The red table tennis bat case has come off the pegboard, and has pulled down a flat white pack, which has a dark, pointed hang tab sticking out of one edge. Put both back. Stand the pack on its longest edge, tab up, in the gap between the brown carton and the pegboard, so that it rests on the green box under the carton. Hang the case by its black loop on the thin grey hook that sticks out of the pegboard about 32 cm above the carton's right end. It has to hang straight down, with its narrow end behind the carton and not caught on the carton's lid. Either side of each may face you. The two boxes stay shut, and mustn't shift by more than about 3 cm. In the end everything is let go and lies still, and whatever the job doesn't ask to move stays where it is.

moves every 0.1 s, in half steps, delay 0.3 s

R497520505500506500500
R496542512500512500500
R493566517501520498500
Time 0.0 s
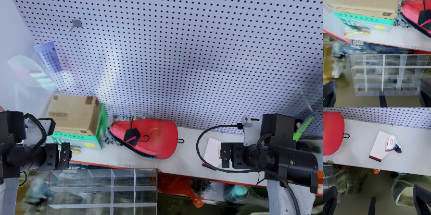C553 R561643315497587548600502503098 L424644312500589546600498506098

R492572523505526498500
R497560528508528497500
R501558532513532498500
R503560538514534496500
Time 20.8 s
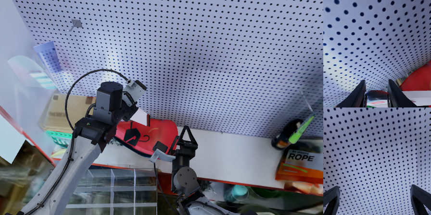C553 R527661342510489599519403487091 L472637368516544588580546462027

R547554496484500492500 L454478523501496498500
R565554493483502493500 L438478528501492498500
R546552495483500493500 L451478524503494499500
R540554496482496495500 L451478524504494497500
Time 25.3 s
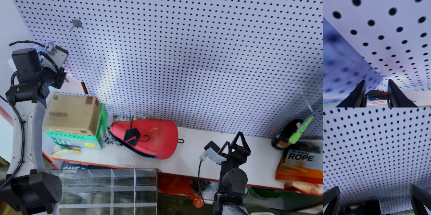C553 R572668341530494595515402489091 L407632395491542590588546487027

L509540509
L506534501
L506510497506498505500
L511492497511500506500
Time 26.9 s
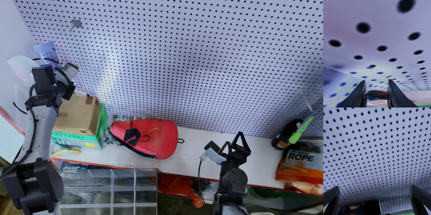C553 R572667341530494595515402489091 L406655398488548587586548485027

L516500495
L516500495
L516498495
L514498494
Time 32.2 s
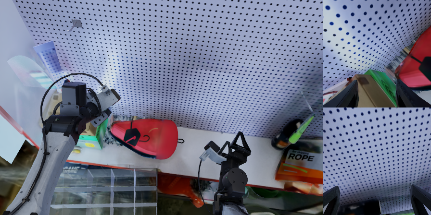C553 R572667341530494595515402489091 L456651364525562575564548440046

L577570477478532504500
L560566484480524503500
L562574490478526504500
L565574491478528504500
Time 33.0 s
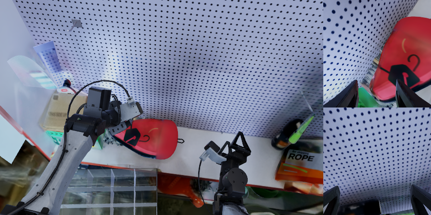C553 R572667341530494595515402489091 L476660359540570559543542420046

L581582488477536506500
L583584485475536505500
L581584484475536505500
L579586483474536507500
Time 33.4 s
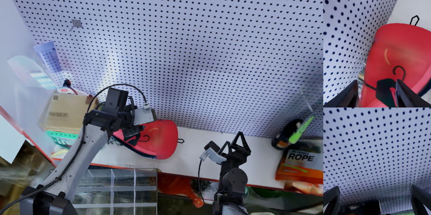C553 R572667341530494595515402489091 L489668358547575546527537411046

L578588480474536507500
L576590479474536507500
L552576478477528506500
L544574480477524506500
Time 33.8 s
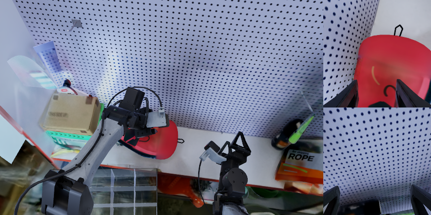C553 R572667341530494595515402489091 L502676358552579533511532406046

L541570483478520504500
L542568488479518505500
L540574485479516505500
L529568479479514505500
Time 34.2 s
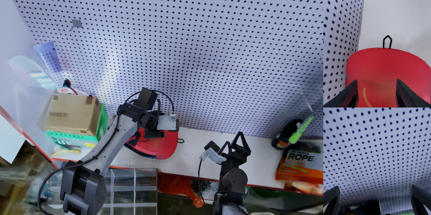C553 R572667341530494595515402489091 L510681358554581523499528404046

L524564481479512505500
L519556485480510503500
L518556487483510502500
L518560482482508504500
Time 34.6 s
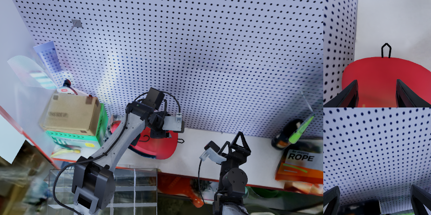C553 R572667341530494595515402489091 L515685358554582517493525403046

L517562480482508504500
L520560483482508504500
L517558484482508504500
L512554486483506502500
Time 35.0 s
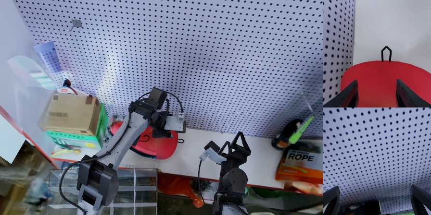C553 R572667341530494595515402489091 L518687358554583515490524403046

L505552482482506504500
L503550481482506504500
L503548481483504502500
L503550481483504502500
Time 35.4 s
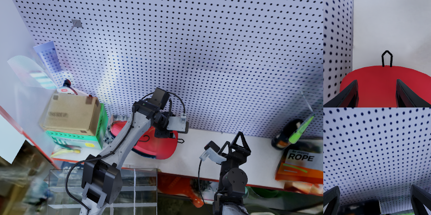C553 R572667341530494595515402489091 L519688359554583514489523403046

L500546482485502503500
L500536487489502503500
L498522490492502503500
L500508496
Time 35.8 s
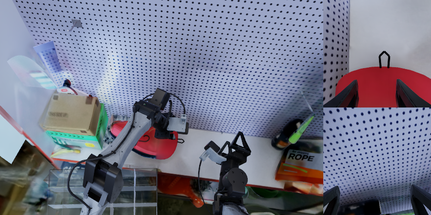C553 R572667341530494595515402489091 L520691358554583510487519403046

hold
L501492503
L503490504
L503490504
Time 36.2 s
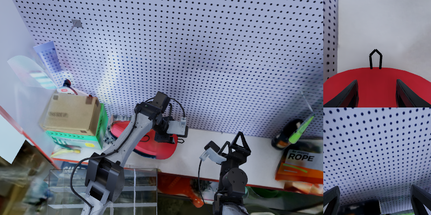C553 R572667341530494595515402489091 L519695356553585505486514402046

L502492505
L501494503
hold
hold
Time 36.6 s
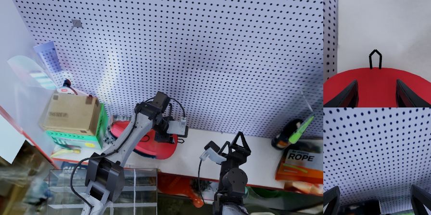C553 R572667341530494595515402489091 L520694356553584506486515402046

hold
L515510501500500500496
L530520500
L540530501500500500495
L538536500
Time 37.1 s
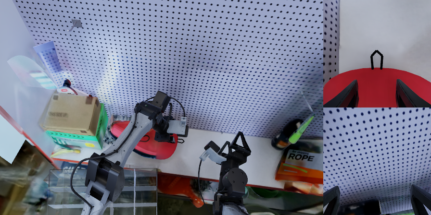C553 R572667341530494595515402489091 L520694356554584506486516402045

L529530506
L519524512
L512520515502494501500
L510520516502494501500
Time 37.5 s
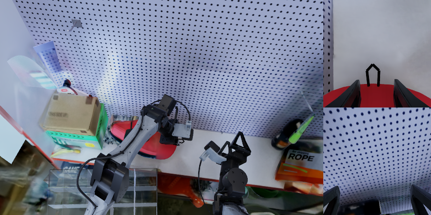C553 R572667341530494595515402489091 L526699354554584503483515403041

L507514513502494501500
L506514510502494501495
L509514509502494501495
L509520509501494503500
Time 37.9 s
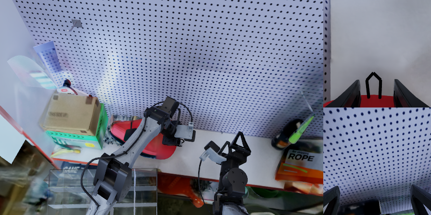C553 R572667341530494595515402489091 L528702355554584503483515402041

L505524507500494504500
L503522508500494504495
L499512511501494503495
L498504512502494501500
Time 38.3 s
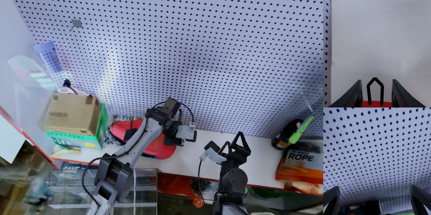C553 R572667341530494595515402489091 L530703355554584504483515403037

L498502512502494501500
L498502512502494501500
L496504512502494501500
L495504509501496503491
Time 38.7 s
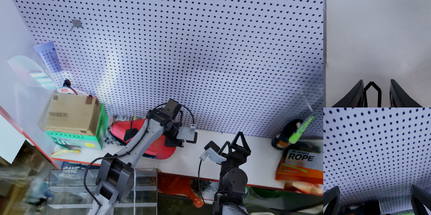C553 R572667341530494595515402489091 L530704355554584503484514402032

L495504504501498503491
L497504501
L497504496
L497502496
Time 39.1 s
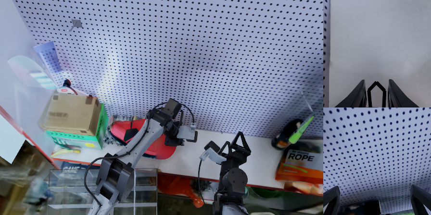C553 R572667341530494595515402489091 L530704357554584506485516402024

L497502496
L497502496500500500476
L497502496498500499476
L497500496498500499480
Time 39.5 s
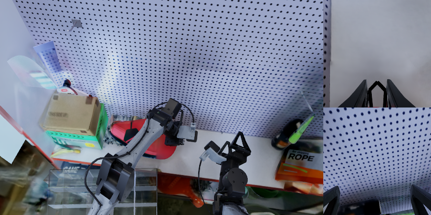C553 R572667341530494595515402489091 L530704357553584506486516402024

L500492496500500500480
L500492496500500500480
L500492496
L497492496
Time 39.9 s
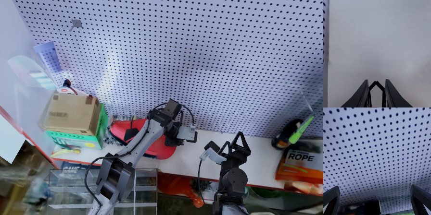C553 R572667341530494595515402489091 L530705357553584506486516402021

L497492496
L497490496
L499490497
L499490497
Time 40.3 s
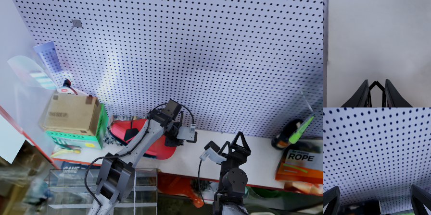C553 R572667341530494595515402489091 L530706357553584506486516402021

L498492499
L500492500
L500494500
L502494501
L501496503
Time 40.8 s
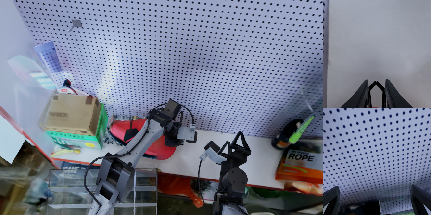C553 R572667341530494595515402489091 L530705356553584506486516402021

hold
L501496503
L501496503
L501496503
L501496503
L501498503
L502498501
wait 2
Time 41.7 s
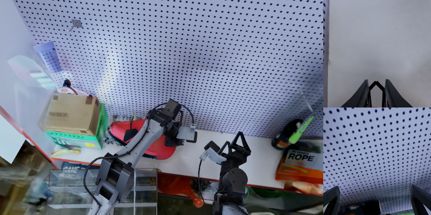C553 R572667341530494595515402489091 L530705356553584506486516402021

L499484502504500493490
L497468501509498487490
L497438501520498474490
L498412508528496463490
L502388522538496454490
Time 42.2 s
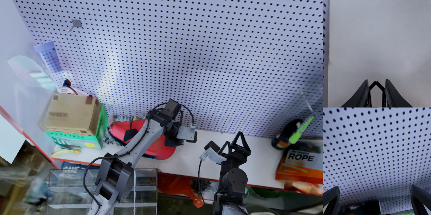C553 R572667341530494595515402489091 L529704356554584506486516402021

L508368536547494445490
L508360540550494443490
L507356538551494441490
L505354539553492442490
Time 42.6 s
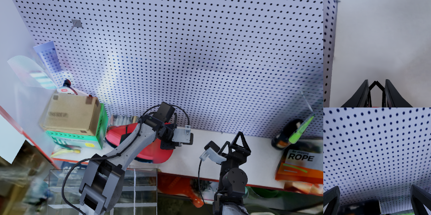C553 R572667341530494595515402489091 L526695352562577515493525403021

L499350536554492440490
L495348536556490441490
L490344533557488442490
L483340532559486443490
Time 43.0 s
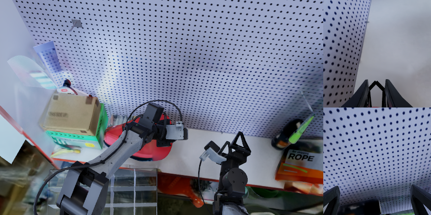C553 R572667341530494595515402489091 L522683354574559531507539408021

L479338527559484443490
L472334528559482443490
L464334526561480444490
L473358522554484458490
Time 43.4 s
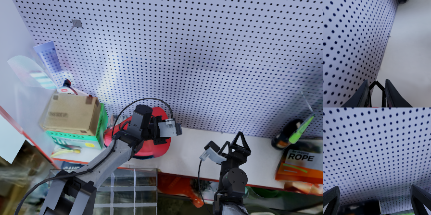C553 R572667341530494595515402489091 L518671356580538546526548416021

L466356518554482458490
L459352514555478456490
L444346511559472452490
L434342510558468449490
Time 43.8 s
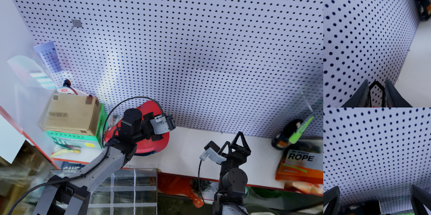C553 R572667341530494595515402489091 L514661360580518558543551425021

L447360506553474460490
L440360502553472460490
L433360499551470459490
L420356497551464454490
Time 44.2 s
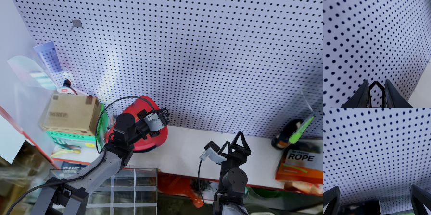C553 R572667341530494595515402489091 L507652363572500569560549437021

L412354497552460453490
L429368490547468462490
L425370488545466461490
L419370487544464460490
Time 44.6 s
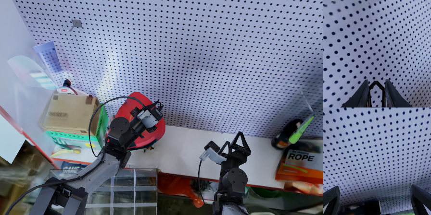C553 R572667341530494595515402489091 L500645366560485579575544451021

L407368487541458456490
L399368490539454455490
L419378482536464465490
L413366481536464462490
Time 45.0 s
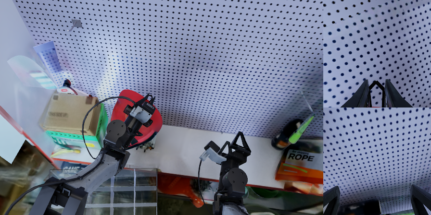C553 R572667341530494595515402489091 L492639369543475587587535466021

L433370476538474470490
L421356479536470465490
L438364476537478472490
L425336474534480466490
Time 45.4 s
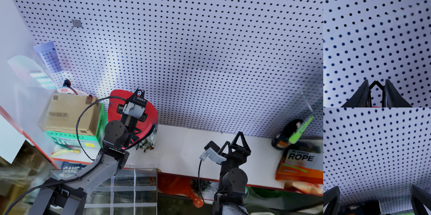C553 R572667341530494595515402489091 L482636371524472593595524483021

L441348471535486473490
L453362469534490477490
L444346469533490472490
L430332474529492466490
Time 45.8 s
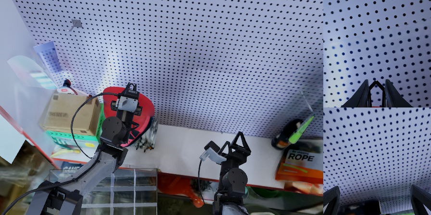C553 R572667341530494595515402489091 L475629373512470595599515492021

L436346476527492469490
L450364467532492478490
L444356464529494475490
L426350473527496469490
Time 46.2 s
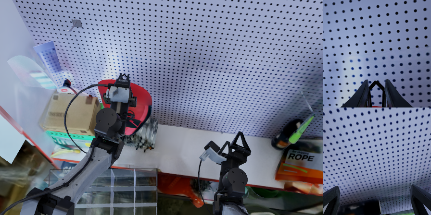C553 R572667341530494595515402489091 L469618375505469595600504497021

L433354469530498473490
L446366460535496480490
L443364459534498479490
L434366466531500476490
